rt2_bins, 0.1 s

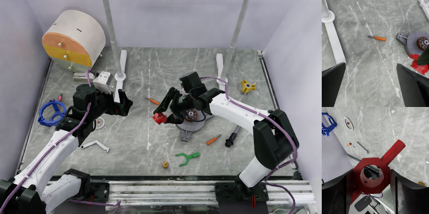R 272 5 130, 21 65 -73, -30 -67 -68, 57. L 305 168 192, 80 -47 -38, -40 -88 25, 90. Camera -175 42 954, 51 -4 -86, -1 -100 4

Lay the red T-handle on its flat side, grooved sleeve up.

0 129 126 131 136 133 130 209 124 118 127 122 125 122 1
